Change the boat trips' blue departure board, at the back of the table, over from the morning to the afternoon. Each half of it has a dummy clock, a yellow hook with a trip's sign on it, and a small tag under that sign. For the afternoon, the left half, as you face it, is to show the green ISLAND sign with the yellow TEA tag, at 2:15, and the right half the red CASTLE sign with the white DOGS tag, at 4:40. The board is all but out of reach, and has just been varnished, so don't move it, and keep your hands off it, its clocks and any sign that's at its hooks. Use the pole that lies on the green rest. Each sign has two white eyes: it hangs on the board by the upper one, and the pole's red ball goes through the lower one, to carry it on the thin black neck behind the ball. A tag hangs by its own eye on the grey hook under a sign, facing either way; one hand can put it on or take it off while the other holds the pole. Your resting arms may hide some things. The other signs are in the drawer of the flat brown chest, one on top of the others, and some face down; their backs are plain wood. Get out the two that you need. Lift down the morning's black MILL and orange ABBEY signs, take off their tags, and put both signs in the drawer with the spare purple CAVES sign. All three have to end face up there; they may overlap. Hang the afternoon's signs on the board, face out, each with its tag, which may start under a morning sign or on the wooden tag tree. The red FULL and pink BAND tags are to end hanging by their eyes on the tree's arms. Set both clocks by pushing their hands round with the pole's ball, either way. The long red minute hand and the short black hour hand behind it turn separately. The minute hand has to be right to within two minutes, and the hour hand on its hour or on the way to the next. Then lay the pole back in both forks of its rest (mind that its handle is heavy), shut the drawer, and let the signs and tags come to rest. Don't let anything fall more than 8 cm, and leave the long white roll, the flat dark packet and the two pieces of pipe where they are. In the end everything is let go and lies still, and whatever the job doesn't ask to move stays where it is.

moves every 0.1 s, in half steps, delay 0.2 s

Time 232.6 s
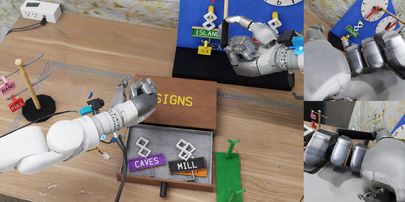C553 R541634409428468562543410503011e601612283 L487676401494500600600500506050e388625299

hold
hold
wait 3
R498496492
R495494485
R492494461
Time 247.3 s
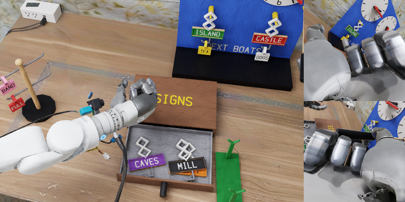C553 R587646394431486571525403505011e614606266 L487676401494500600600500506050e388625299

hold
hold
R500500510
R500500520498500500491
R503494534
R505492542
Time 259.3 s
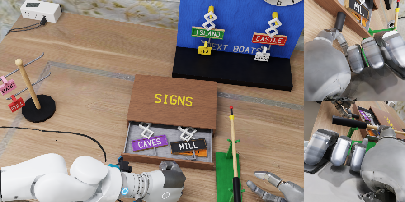C553 R559691338418491557518402511031e613624223 L507713352509565576599501488000e392631298

R516486499 L505492564
R514486499 L506492560
R513488495 L508494556
R513488495e496504491 L505492554
R509492496e494512491 L505492542
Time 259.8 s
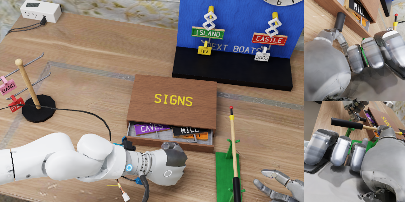C553 R562687337418491557519402511031e613624221 L508713365509565576599501488000e396631303

R512488500 L503492534
R516484499 L502492528
R516484497 L503492524
R509494496e496506493 L501492516
R507496496e494512493 L501494516
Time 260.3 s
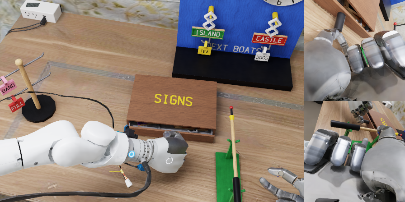C553 R565684336418491556518402511031e613624220 L509713371509565576599501488000e400631306

R508492498 L501494516
R512486500 L502494518
R512490498 L502494518
R510494498 L501494516
R505498497 L500494510
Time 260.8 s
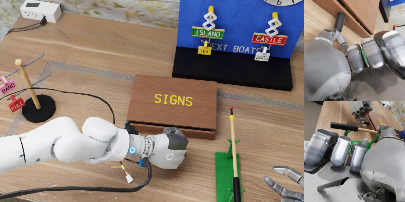C553 R567681336418491557519402511031e612624219 L509713374509565576599501488000e401631307

Re495508497 L500494508
Re495510497 L499494506
L499494506
L499494506
L501496506
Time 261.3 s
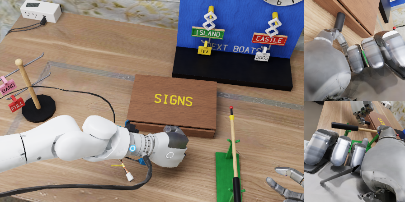C553 R567681335418491557519402511031e612624219 L509712374509565576599501488000e401631307

L501496504
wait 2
L496478480500500498540
L494460460500500498540
L478456443500500500540
L466460436498500502523
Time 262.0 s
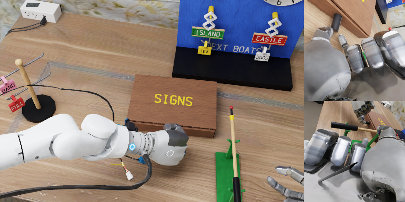C553 R567681336418491557518402511031e612624219 L509705371509563577599499489041e396628305

L454460436498500502511
L452458436
L448458437
L448456439
L468478462
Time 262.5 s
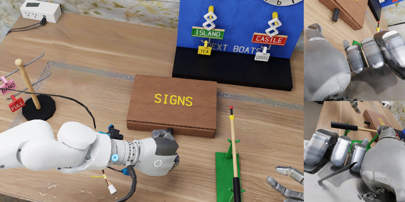C553 R567681336418491557518402511031e612624219 L500694359509563577599500489058e386621299

L486498482
L496508491
L498508492
L498508492
L498508492
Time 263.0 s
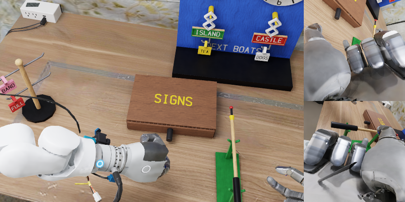C553 R567681336418491557518402511031e612624219 L496690355509563577599500489058e380615295

L498506492
L499504494
L499502496
hold
hold
hold
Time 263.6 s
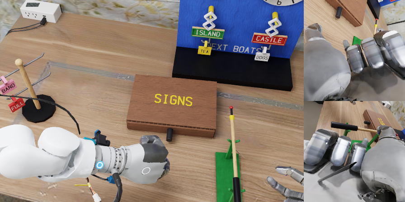C553 R567681336418491557518402511031e612624219 L496691354509564577599500489058e380615295

hold
hold
hold
hold
hold
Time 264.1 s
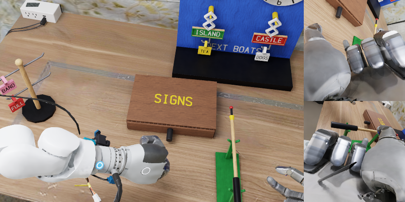C553 R567681336418491557518402511031e612624219 L496691354508564577599500489058e380615295

hold
hold
hold
hold
hold
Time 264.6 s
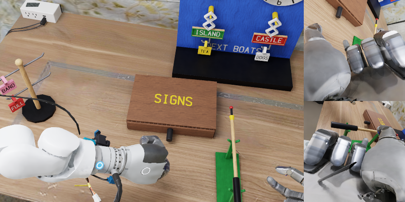C553 R567681336418491557518402511031e612624219 L496691354508564577599500489058e380615295

done
